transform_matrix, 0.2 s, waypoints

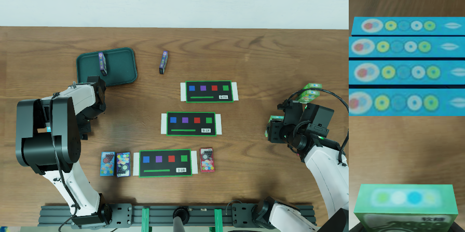R 281 -324 73, 49 -2 -87, -5 -100 0, 46. L 293 403 33, -19 74 -64, 97 25 0, 89. Camera 65 32 799, 33 -1 -94, 0 -100 1
right matrix: 0.871 -0.049 0.488 0.281 -0.042 -0.999 -0.025 -0.324 0.489 0.001 -0.872 0.073; gripper: 0.046
left matrix: -0.159 0.969 -0.189 0.293 0.623 0.247 0.742 0.403 0.766 0.000 -0.643 0.033; gripper: 0.089

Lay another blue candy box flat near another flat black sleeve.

right matrix: 0.937 -0.068 0.344 0.266 -0.050 -0.997 -0.062 -0.296 0.347 0.041 -0.937 0.072; gripper: 0.044
left matrix: -0.158 0.969 -0.189 0.293 0.623 0.247 0.742 0.403 0.766 -0.001 -0.643 0.033; gripper: 0.085
